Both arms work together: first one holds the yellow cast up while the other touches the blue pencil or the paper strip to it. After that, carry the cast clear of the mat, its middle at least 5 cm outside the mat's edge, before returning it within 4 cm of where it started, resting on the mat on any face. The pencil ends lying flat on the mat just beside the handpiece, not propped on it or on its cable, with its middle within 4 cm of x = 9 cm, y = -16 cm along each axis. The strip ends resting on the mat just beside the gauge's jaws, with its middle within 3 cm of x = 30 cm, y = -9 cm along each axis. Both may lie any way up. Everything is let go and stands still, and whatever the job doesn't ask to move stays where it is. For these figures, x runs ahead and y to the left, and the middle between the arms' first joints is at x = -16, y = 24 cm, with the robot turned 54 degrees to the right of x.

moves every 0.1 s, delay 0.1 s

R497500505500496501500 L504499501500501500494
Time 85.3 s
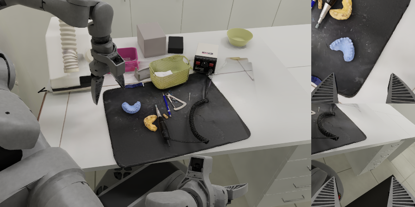C545 R552673339552566554585463462119e512636220 L456673430498600500429498430119e381561424

R494499510500492503500 L508499502500502500494
R489496519500483505500e506500504 L517499505500505500480
R485494528500476507500e511500507 L523499507500508500484e526480495
R478496532499471509492 L527499508499509500475e532478493
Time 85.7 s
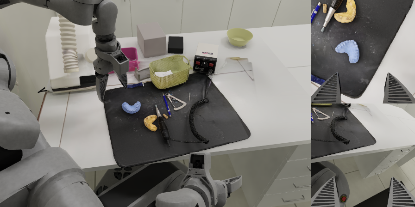C545 R547673345539568561592468476119e514637221 L460672431498600500426498433100e385559424

R475494537499467510492 L531493512501509500484
R470494540499463512492e528476512 L531494512501509500474
R467494543498459513500e535465517 L528499508499509501484
R463498543497456513494e544458527 L528499509499509500475e532491494
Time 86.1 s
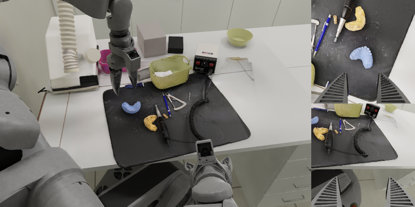C545 R542671355516570569597477502108e518636224 L471670435499600500419499441069e396553423

R463500541497456512500e549452539 L528499509500509500484e533489492
R468499539498459510494e557475554 L531496510501510500474
R478496537499465508500 L531497510500510500484
R481483546500464503495e556551599 L529500510500509500487
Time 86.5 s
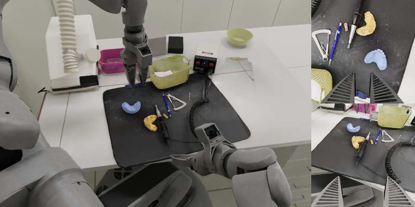C545 R526675367467571562586497550099e533624236 L485668440500600500412500453029e409550421

R475476559500456502500e560553629 L529501509500509500500e534499492
R459475572497448494500e570526654 L528501509500509501500e536499490
R444476584493439485500e577487674 L531498509500510500500
R435478590489432475500e579445689 L530500508500509500500
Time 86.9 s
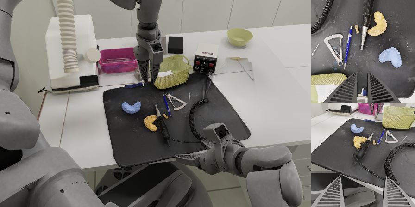C545 R528677371456568559581501559095e538636245 L496668445500600500407500464020e421551419

R431481590486427466500e573407702 L529503509500509500500
R432488586482423456500e559373710 L526503508500508501500e534509490
R437496580480421447500e539345716 L522504507500508501500e534508488
R448505570479423441500e517329711 L518501504500506500500
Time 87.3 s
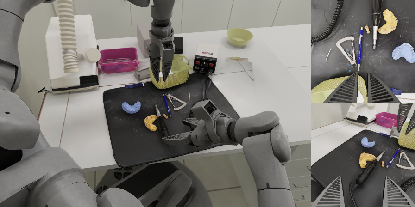C545 R514673389440564548561499579095e547639270 L507668449500600500403500474020e432555418

R463513561479426435500e491320704 L512501501499504500500
R486519546481435435500e476328679 L504502499
R509522533484445437500e462343650 L501502498e509497491
R532518522488460444500e459371609 L500501498e507495491
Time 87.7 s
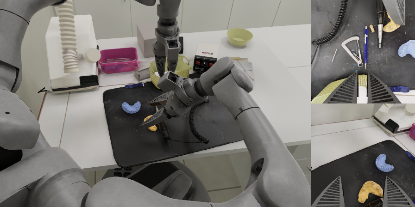C545 R492673404438577516519495598095e552620304 L511668450500600500402500478020e438556416

R543504516494475457500e464408566 L504496499
R528487514500489478500e479453527 L503498498
R507492506501497494500 L502499498
R503500501
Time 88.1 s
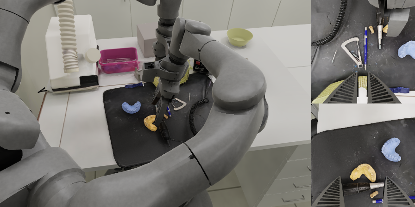C545 R501676408473596497489501599095e543592328 L511668449500600500402500479020e439556414

R502500500
hold
hold
hold
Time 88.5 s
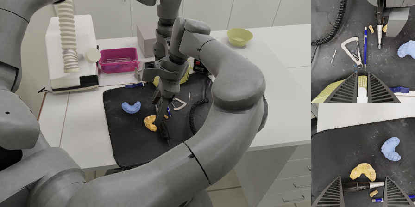C545 R501676409474596497489501599095e543592328 L511668450500600500402500479020e439556414

hold
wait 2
R500504500
R499507499
R497512499
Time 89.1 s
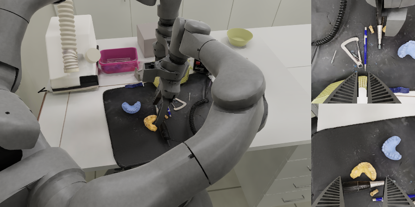C545 R501676408475597496489501599095e543591328 L511668450500600500402500479020e439556414

R497516499e499490499
R496518499e498487500
R494510504
R493511503
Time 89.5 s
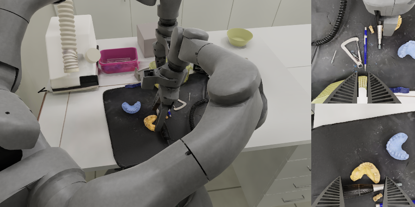C545 R501683407475597496489501599095e543590328 L511668449500600500402500479020e439556414

R493514500
R495512499e498494501
R497509500e497491501
R497500503
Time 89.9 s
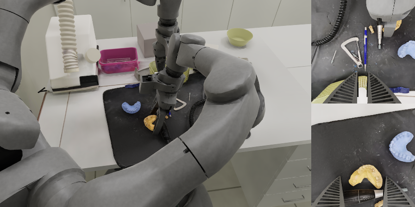C545 R499688407475597496489502599095e542589329 L511668449500600500402500479020e439556414

R497498503
R498499502
R498499501
R498499501
R498499502
hold
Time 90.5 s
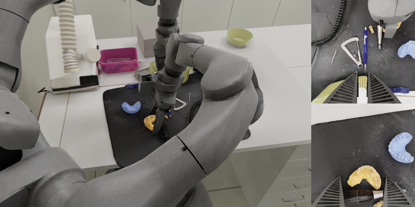C545 R499688407475597496489501599095e541588330 L511668449500600500402500479020e439556414

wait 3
R500500500501500500494
R500500500501500500494
R501500499500500500488
R501500500500500500488
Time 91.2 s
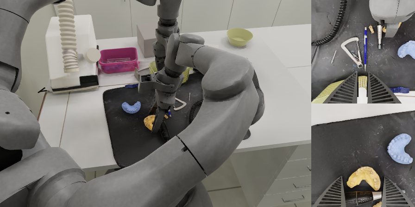C545 R498688408474597497489500599086e542588329 L511668449500600500402500479020e439556414

R501501500500500500488
R500501499500500500488
R500501499500500500488
R500501499500500500488
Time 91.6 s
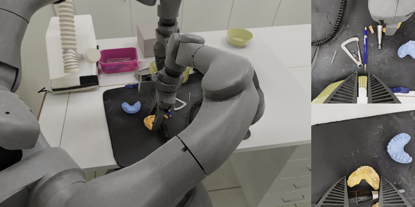C545 R498688408474597497489500599072e542588329 L511668449500600500402500479020e439556414

R500501499500500500494
R500501499500500500494
R500501499500500500494
R500501500500500499504
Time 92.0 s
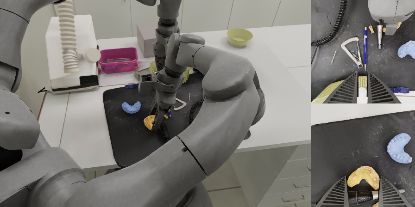C545 R498688408474597497489500599072e542588329 L511668449500600500402500479020e439556414

hold
hold
hold
hold
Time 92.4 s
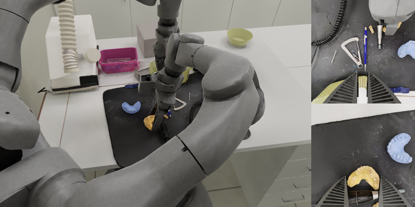C545 R498688408474597497489500599072e542588329 L511668449500600500402500479020e439556414

R500492499
R500484499
R499472495501510505500 L500506492
R496463491502520510500 L501511483e504492489
R498463482502526512500e521476450 L500522471e506490485
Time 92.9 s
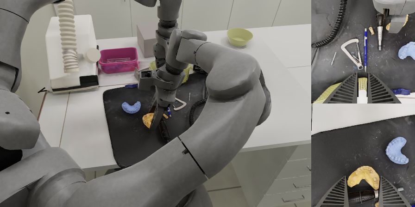C545 R497681405470595499498500600072e544584324 L511670447500600499402500479020e440555413

R497466476503528512500e521479440 L503527464
R499473473503526510500 L500525472502499501500
R498479473502523509500 L498518483
R499486481501516506500 L499508493
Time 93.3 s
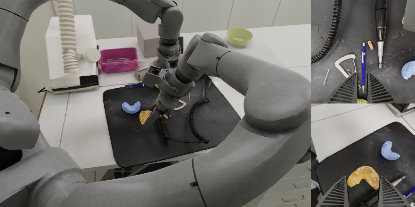C545 R494670396457589515533500594072e551578304 L512679436500600500402500479020e442553409

R501490488501510504500 L500503498
R501495495501504502500
R501498499
hold
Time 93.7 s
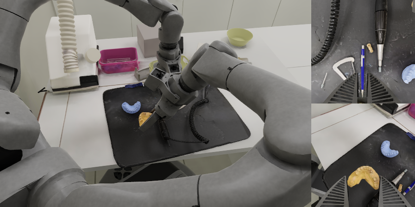C545 R494667392455587521544501590072e553578294 L512680434500600501402500479020e443553408

hold
hold
hold
L500503500499501500500
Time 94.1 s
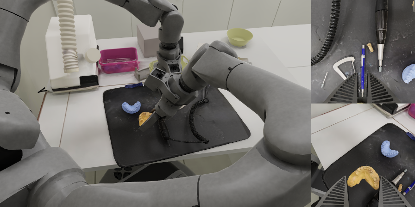C545 R494667392455587521544501590072e553578294 L512680435500600501402500478020e443553408

L499506500
L499510500
L499514501500502499500
L498516501
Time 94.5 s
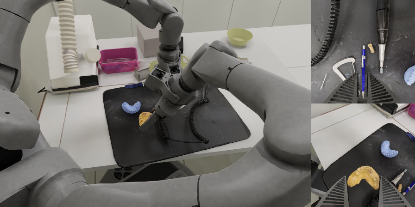C545 R494667392455587521544501590072e553578294 L513683435501600500402501479020e443554409

L498515500
L498511500
L498508500
L498504500
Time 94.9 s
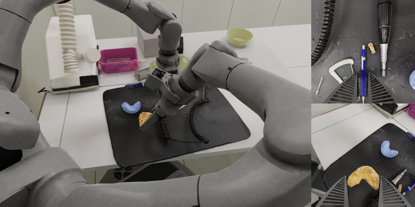C545 R494667392455587521544501590072e553578294 L513688435501600500402501479020e444556410

L498502501
L499501501
L499501501
hold
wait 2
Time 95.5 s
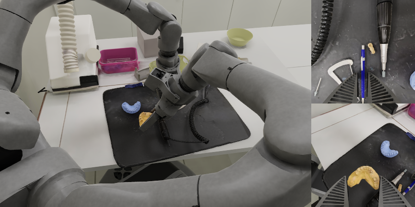C545 R494667392455587521544501590072e553578294 L512688435501600500402501480020e444556410

hold
hold
hold
L500501500
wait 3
L500503500
L500503500
L500503500
L500502500
hold
hold
L500501500500500500494
L500501500500500500494
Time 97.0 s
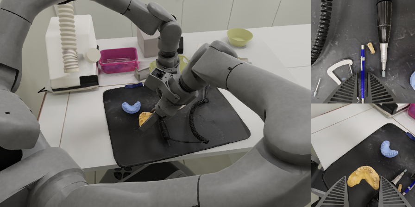C545 R494667392455587521544501590072e553578294 L512689435501600500402501480020e444556410

L500501500500500500490
L501501500500500500492
L501501500500500500493
L501501500500499500495
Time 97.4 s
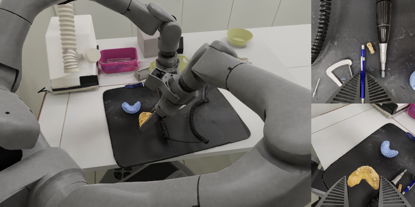C545 R494667392455587521544501590072e553578294 L512689435500600500402500480008e444557411

L501501500500499500495
L501501500500500500495
L501501500500500500504
L501500500
hold
hold
L500500500
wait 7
R502500500500503500500 L500492500
R504500500500506500500 L500485500
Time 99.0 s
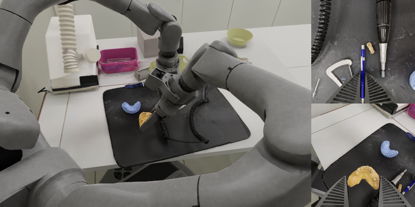C545 R494666392455587522545501589072e553578293 L512689435500600500402500480007e444556410

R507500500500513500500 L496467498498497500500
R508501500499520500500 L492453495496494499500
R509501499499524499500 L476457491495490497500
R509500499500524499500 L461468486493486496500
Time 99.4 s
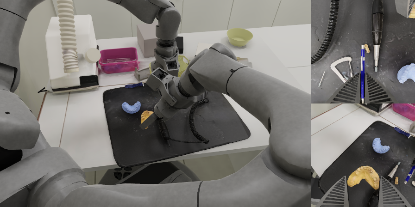C545 R496666393460586531563501578072e554577289 L509677433501600497403500475006e438551410

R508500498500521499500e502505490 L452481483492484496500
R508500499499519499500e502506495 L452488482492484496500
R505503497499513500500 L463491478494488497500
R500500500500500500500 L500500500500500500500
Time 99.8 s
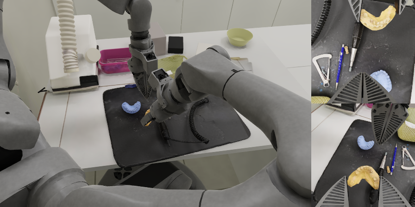C545 R499665394471586541582501557072e554578286 L492672427505599488409500458000e419542411

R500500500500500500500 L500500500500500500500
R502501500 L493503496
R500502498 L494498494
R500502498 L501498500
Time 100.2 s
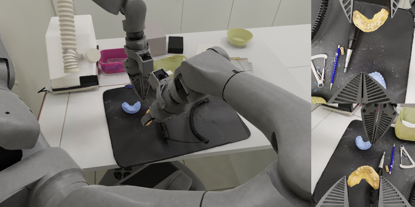C545 R499665394472586542584500554072e554578285 L489672425506599486410500456000e415542412

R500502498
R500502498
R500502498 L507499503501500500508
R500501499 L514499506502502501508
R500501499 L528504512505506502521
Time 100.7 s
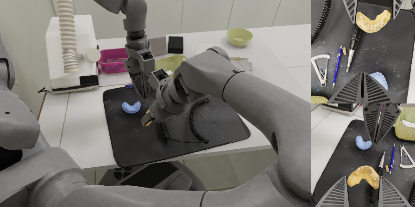C545 R499665394472586542584500554072e554578285 L491671426507599487410501456003e417542411

L539509517508509503518
L538519516508510504512
L532525513507510504500
L520523507505507503500
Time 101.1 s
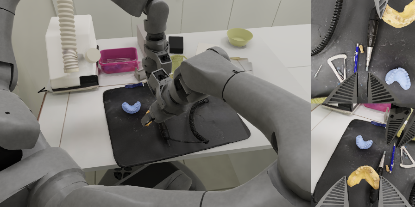C545 R499666394472586542584501554072e554578285 L505674433503600497406502466023e432546409

L511517503503504502500
L505509501501502501500
L502504500
hold
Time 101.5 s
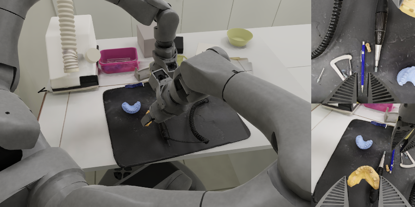C545 R499666394472586542584501554072e554578285 L509679434501600500405501470023e439550409

hold
hold
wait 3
L500503500500501501500
L500506500501502501500
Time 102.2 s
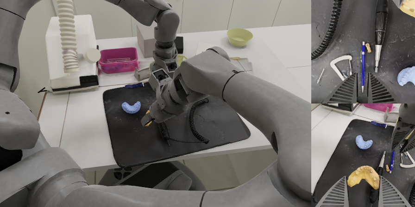C545 R499666394472586542584501554072e554578285 L510680434501600500404501471023e440551409

L500512499
L500515499500502501500
L498517499
L499517500
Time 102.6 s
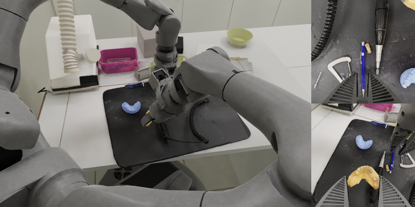C545 R499666394472586542584501554072e554578285 L510684434500600500404500473023e442553409

L500512501
L499509501
L500504501
L500502501
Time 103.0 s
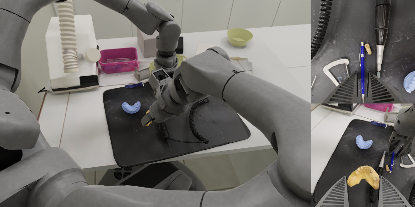C545 R499666394472586542584501554072e554578285 L510688434499600500403499474023e443555410

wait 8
L499501501
hold
hold
hold
L500503500
L500504500
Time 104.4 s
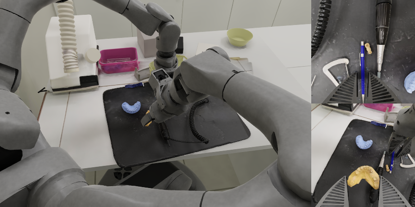C545 R499666394472586542584501554072e554578285 L510689434499600500404500474023e444555410

L500502500
hold
L500501500500500500494
L500501500500500500494
L499501500500500500488
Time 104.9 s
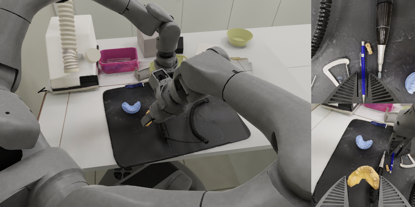C545 R499666394472586542584501554072e554578285 L510689434500600500404500474020e444555410

L498501500500500500490
L498501499500500500493
L498500499500500500495
L498500499500500500495
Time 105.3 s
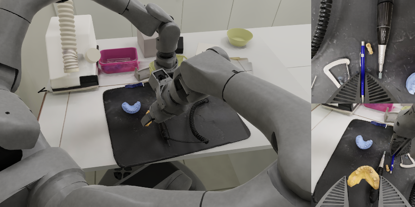C545 R499666394472586542584501554072e554578285 L510689434500600501404500474007e444555410

L499499500500500500495
L499499500500500501504
hold
hold
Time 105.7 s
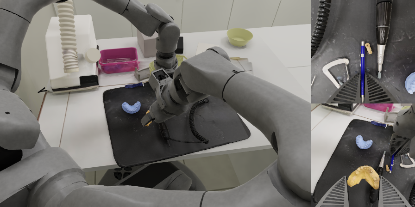C545 R499666394472586542584501554072e554578285 L510689434500600501404500474006e444555410

hold
hold
hold
L500500500
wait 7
R503500503 L500492500
R506500505 L500485500
R512501511 L498467500497496499500
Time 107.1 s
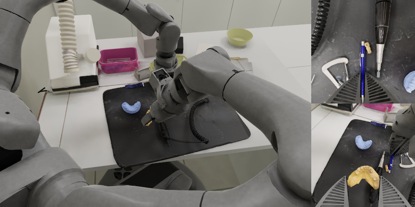C545 R500665394472586542584500554072e554578286 L509688434499600501404499474006e443554410

R516502515500501500500 L495453499494492497500
R517502516499502500500 L480457502492488495500
R515502514 L465468503491486495500
R511502510500501500500 L465480496492487496500
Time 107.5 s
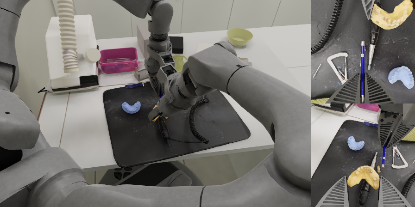C545 R506666400473587542585501553072e554578289 L503674434502600492407499462006e433548411

R507502506 L474485489493490496500
R503501503 L489491488497495497500
L500493490
L504496493
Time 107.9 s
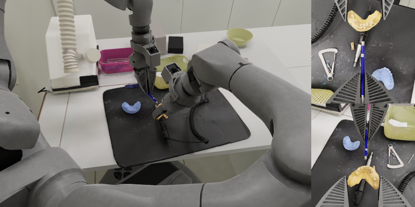C545 R509666402474587542585501552072e554579290 L493670431507599485412499452006e420544413

L502498498
L501498499
L501498499
L502499500
L502499500
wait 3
L501499499
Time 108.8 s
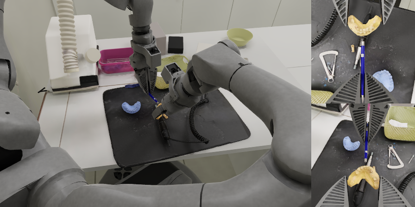C545 R509666402473587542585501552072e554579290 L494669430507599486412500452006e419543412

L501499499
L502499498
L502500498
L501500498
L501500498
L501500498
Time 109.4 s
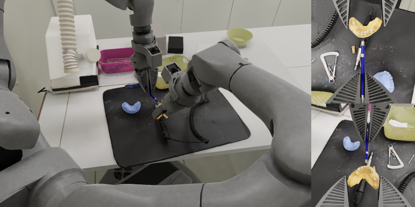C545 R509666402473587542585501552072e554579290 L495669429508599486412500452006e420543412

L501500498
L501500498
L501500498
L501501498
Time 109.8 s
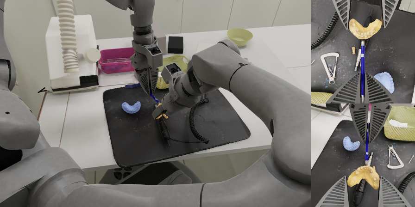C545 R509666402473587542585501552072e554579290 L496669429508599486412500452006e420543412

L501501497
L501500497e505498496
L501500497e506498495
L502500498
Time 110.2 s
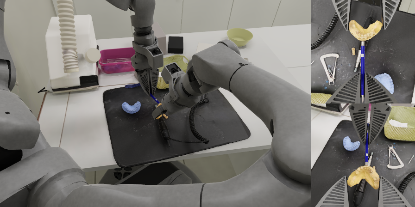C545 R509666402473587542585501552072e554579290 L496669428507599486413500451006e421543411

L502499498
L502499497
L502499496
L500500500
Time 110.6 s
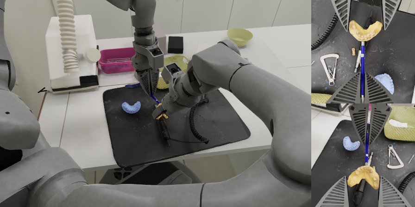C545 R509666402473587542585501552072e554579290 L496669427507599486413500451006e422542410

hold
hold
hold
L501500499
L501499498
L501500498
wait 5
R494500494 L499501504
R488500488 L498503510
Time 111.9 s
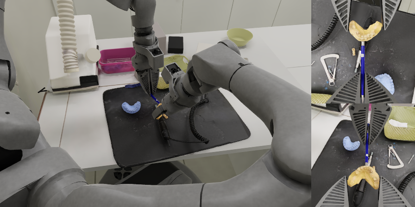C545 R508666402473587542585501552072e554579290 L496669427508599486412500452006e422542410

R471499478 L514507497503504501500
R460498472 L530509480505509502500
R450498470499495498500 L538512469507513503500
R446497473498489497500e498495517 L538514469508513504500
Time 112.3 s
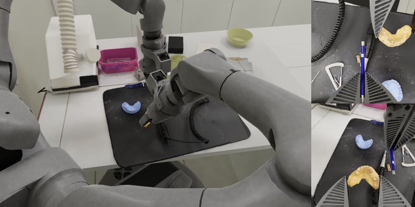C545 R495667392473587541585501553072e554578288 L505670422506599489408501460006e429543407

R442499477497486496500e497495530 L537515465508514504500
R442508475496487497500 L534516463508514504500
R440509479496486496500 L526522467507512504500
R438507484497486496500 L519528472506510503500
